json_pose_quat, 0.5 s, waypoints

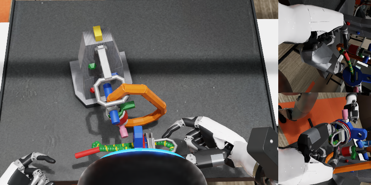R 208 -57 185, -11 98 -15, 95 6 -32, 35, tips 5 75 183, -5 128 180, -14 82 116, -32 84 115, -51 89 116. L 172 156 140, 22 -86 45, -96 -10 27, 38, tips -3 -70 185, -12 -127 180, -21 -81 116, -38 -83 114, -56 -87 113. Camera 2 17 861, 42 -3 -91, -1 -100 3
{"right": {"position": [0.208, -0.057, 0.185], "rotation": [0.551, -0.590, -0.476, -0.348], "gripper": 0.035, "thumb": [0.005, 0.075, 0.183], "index": [-0.005, 0.128, 0.180], "middle": [-0.014, 0.082, 0.116], "ring": [-0.032, 0.084, 0.115], "little": [-0.051, 0.089, 0.116]}, "left": {"position": [0.172, 0.156, 0.140], "rotation": [0.621, 0.459, -0.253, 0.583], "gripper": 0.038, "thumb": [-0.003, -0.070, 0.185], "index": [-0.012, -0.127, 0.180], "middle": [-0.021, -0.081, 0.116], "ring": [-0.038, -0.083, 0.114], "little": [-0.056, -0.087, 0.113]}}

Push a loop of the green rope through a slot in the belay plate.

{"right": {"position": [0.184, -0.032, 0.149], "rotation": [0.501, -0.590, -0.489, -0.403], "gripper": 0.010, "thumb": [0.005, 0.075, 0.184], "index": [-0.005, 0.127, 0.180]}, "left": {"position": [0.186, 0.153, 0.142], "rotation": [0.557, 0.508, -0.407, 0.516], "gripper": 0.046, "thumb": [-0.003, -0.070, 0.184], "index": [-0.012, -0.126, 0.180]}}
